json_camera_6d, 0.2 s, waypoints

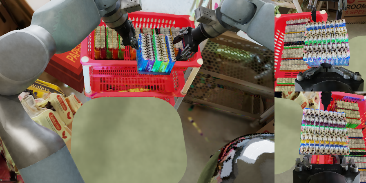R 130 -144 1009, -53 31 79, -4 -94 34, 65. L 1 -155 977, 33 34 88, 6 92 -38, 0. Camera 1500, 11 -49 -86
{"right": {"position": [0.130, -0.144, 1.009], "rotation": [-0.846, -0.149, -0.511, -0.040, -0.940, 0.340], "gripper": 0.065}, "left": {"position": [0.001, -0.155, 0.977], "rotation": [0.941, -0.178, -0.288, 0.058, 0.923, -0.380], "gripper": 0.000}}

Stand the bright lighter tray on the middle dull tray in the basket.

{"right": {"position": [0.107, -0.175, 1.009], "rotation": [-0.808, -0.116, -0.578, -0.047, -0.965, 0.260], "gripper": 0.065}, "left": {"position": [0.011, -0.180, 0.986], "rotation": [0.922, -0.206, -0.329, 0.053, 0.906, -0.421], "gripper": 0.000}}
